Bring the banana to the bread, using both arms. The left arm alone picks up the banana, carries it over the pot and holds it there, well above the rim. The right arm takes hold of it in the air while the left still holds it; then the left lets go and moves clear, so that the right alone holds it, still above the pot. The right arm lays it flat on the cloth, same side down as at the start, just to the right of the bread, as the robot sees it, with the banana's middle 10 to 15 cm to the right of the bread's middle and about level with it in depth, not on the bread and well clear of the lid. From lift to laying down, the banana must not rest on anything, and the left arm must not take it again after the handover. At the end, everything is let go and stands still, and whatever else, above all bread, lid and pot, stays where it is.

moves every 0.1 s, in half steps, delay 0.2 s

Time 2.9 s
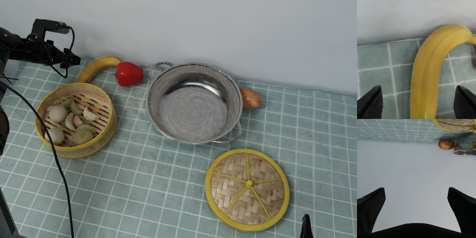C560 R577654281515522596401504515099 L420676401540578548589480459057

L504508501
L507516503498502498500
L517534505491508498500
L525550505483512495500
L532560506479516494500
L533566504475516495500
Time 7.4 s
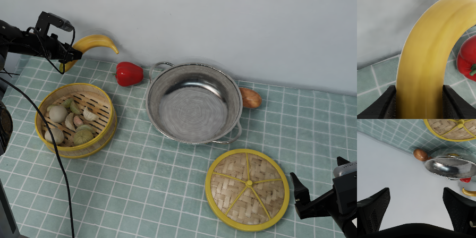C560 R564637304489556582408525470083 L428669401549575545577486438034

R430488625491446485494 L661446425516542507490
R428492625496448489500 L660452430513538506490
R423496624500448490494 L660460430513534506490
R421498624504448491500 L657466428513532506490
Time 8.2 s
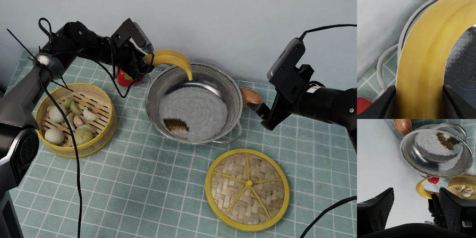C560 R542637347457566561444534424071 L485656380559573533546503411034

R454504549510474500500 L572468458507512503490
R465500533508482501500 L544464475506508501490
R479496516506488501500 L516466489506506501490
R487494506504492501500 L500470498
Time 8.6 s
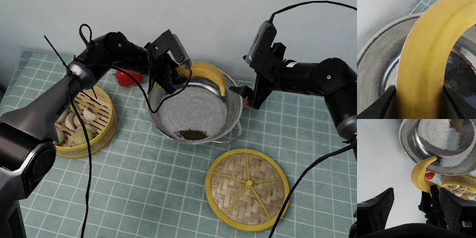C560 R533639359447564556459539417071 L504655370561574529538506408034

R492494499 L490474502
R494494499 L488476502
R494494499 L488476502
R496496499 L488476502
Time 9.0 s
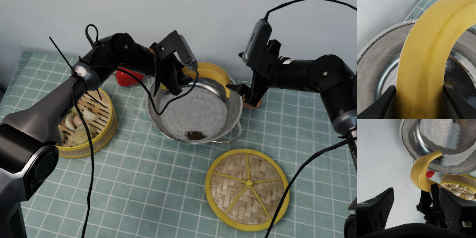C560 R532639360445563555462540417071 L506654369561574530537507407034

R496496501 L489480498
L491488498
L493494497
hold
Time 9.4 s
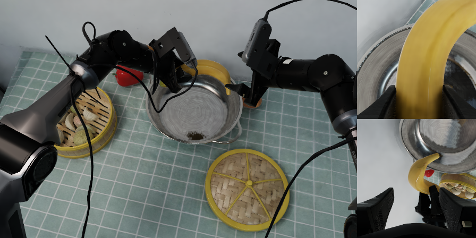C560 R531639360444562555462540416071 L506651370561573530537508407034

hold
hold
hold
hold
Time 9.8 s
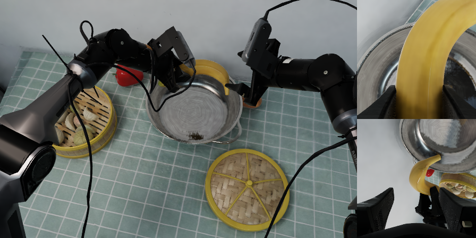C560 R531639360444562555463540416071 L505651369561573530536508407034

R493510507
R484518515
R467536533
R454548547
R455548551
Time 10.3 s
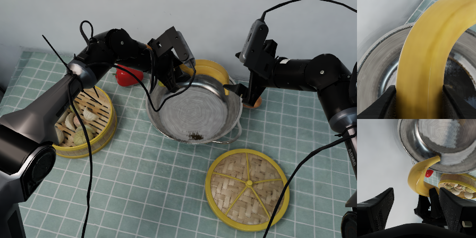C560 R529641361444563554463539416071 L505651369561573530536508407034

R460544548
R474528535
R485516527502506500500
R493506520502506500485
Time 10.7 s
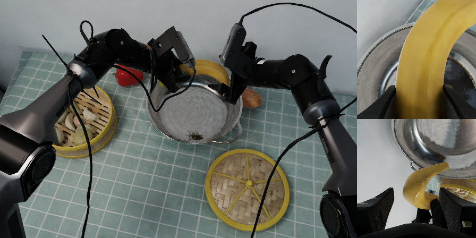C560 R521650368443563553465539415071 L505651369561573530536508407034

R497504515502504500485
R502502512504504499460
R503500507504504497463
R503498506504504499476
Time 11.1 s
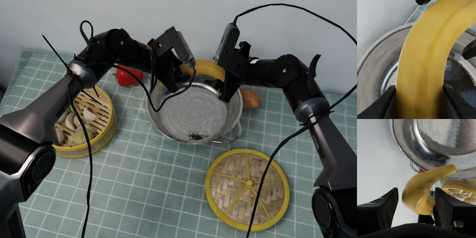C560 R519652370443563553463539415050 L505651369561573530536508407034

R503500504502502500483
R503500504502502498484
R503500504502504498485
R503500504
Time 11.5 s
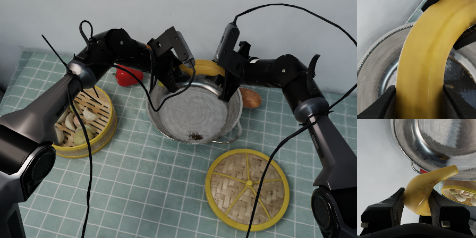C560 R519652370444563554463539416036 L505651369561573530535508407034

R503500504
R505500503
R504500501
R504500501
R504498501
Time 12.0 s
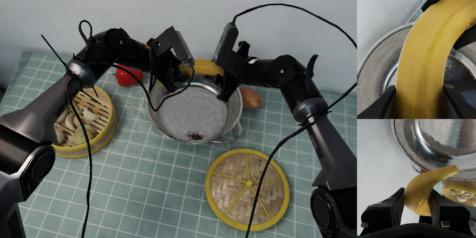C560 R519652371444563555463540416036 L505651370561573530535509407034

R504498501
hold
hold
L500500500498498498530
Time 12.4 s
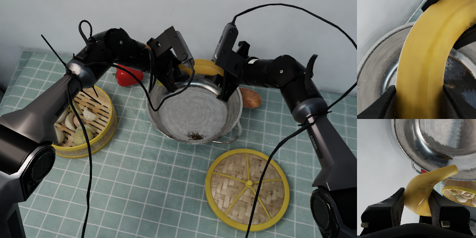C560 R519652371445563555462540416036 L505651370561573530535509407034

L500498500498498498530
L491488494500500500520
R495498497 L480478490
R495498497 L444456470
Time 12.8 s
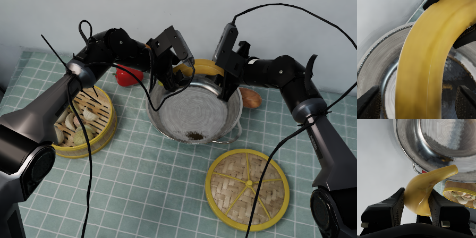C560 R519652371446563556463541417036 L505650370561573530537507407060

R495498497 L410444452
R497500496 L383446440
L376450436
L403472447496506503500
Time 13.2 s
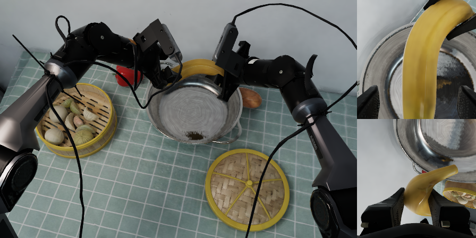C560 R519652371446563556463541417036 L496641366561572532538508408062

L429488458496506503500
L463504474496506501500
L485512483496506501500
L496512489496506501500
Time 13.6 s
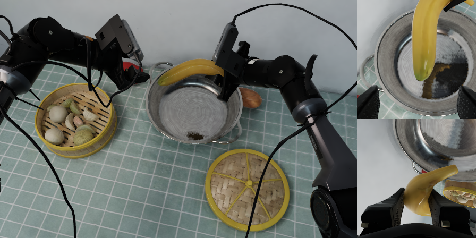C560 R519652371445563555462540417036 L480633359561572533539509408062

L498512490496506503500
L498512490498506502500
L497512493
L497510494
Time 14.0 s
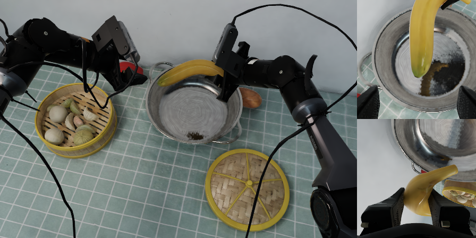C560 R519652371445563555462540416036 L479634358562572532538508408062

L499506496
L499504496
hold
hold
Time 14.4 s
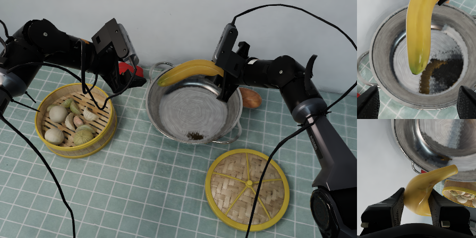C560 R519652371445563555462540416036 L479635357562572531536508407062

hold
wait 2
R518500501498502502490
R538500499496506503490
R589506496491520506490
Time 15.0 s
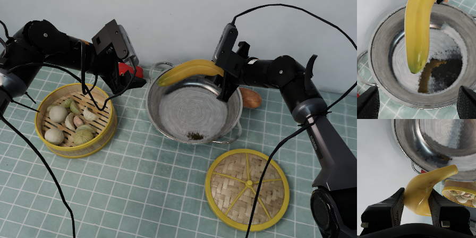C560 R519652371445563555462540416036 L479635357562573530536508407062

R633510494487534508490
R665522490482550513490
R681530491479562516490
R684544492475572519490
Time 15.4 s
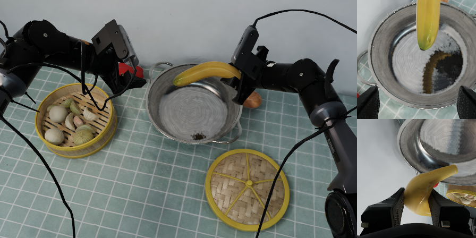C560 R533653369449565557453534419036 L479635357562573530536508407062

R681556491473578521490
R675574490473580519490
R671590491473580519490
R651608494475572517490
